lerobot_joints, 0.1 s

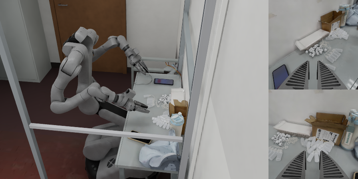R joints -117 -9 4 -159 1 -65 18, 452 -164 120, 81 27 -51, 31 -95 -1, 41. L joints 113 24 -32 -157 8 62 -67, 419 240 176, 68 -42 -60, -63 -76 -18, 23. Camera 518 -1548 1231, -9 82 -56, 99 11 0
{"right_j1.pos": -117.3, "right_j2.pos": -9.1, "right_j3.pos": 4.5, "right_j4.pos": -158.8, "right_j5.pos": 1.2, "right_j6.pos": -65.5, "right_j7.pos": 18.4, "right_grip.pos": 34, "left_j1.pos": 112.7, "left_j2.pos": 24.1, "left_j3.pos": -31.8, "left_j4.pos": -156.9, "left_j5.pos": 7.5, "left_j6.pos": 61.7, "left_j7.pos": -66.6, "left_grip.pos": 19}

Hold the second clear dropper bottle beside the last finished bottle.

{"right_j1.pos": -109.1, "right_j2.pos": -10.9, "right_j3.pos": 1.3, "right_j4.pos": -153.2, "right_j5.pos": 1.1, "right_j6.pos": -68.7, "right_j7.pos": 18.6, "right_grip.pos": 35, "left_j1.pos": 106.5, "left_j2.pos": 31.9, "left_j3.pos": -31.1, "left_j4.pos": -149.6, "left_j5.pos": 4.3, "left_j6.pos": 61.4, "left_j7.pos": -71.2, "left_grip.pos": 19}
